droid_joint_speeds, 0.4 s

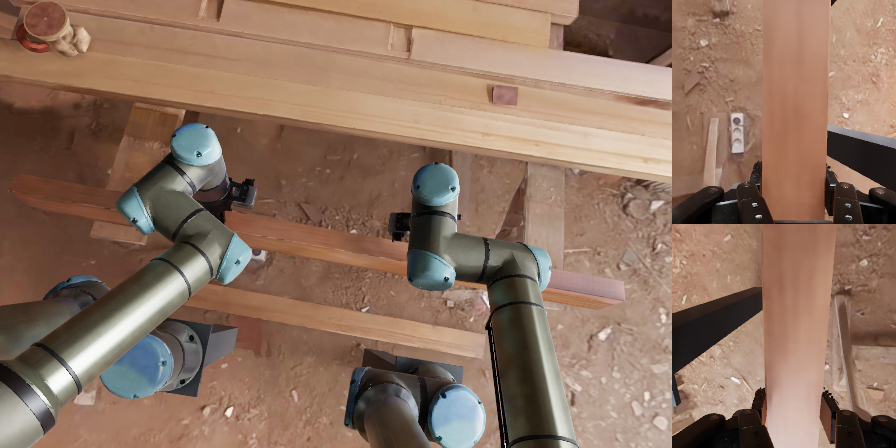R joints 90 -99 129 -108 -107 92, 311 -247 886, -21 -29 -93, 98 -2 -21, 46. L joints 60 -98 135 -117 -99 -118, 310 227 845, -23 -5 -97, -97 2 23, 47. Camera 144 22 1863, 20 -4 -98, 16 -98 8

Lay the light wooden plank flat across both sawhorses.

[-0.01, 0.02, 0.02, -0.03, 0.01, -0.01, 0.92, 0.00, 0.02, 0.01, -0.03, 0.00, 0.00, 0.90]
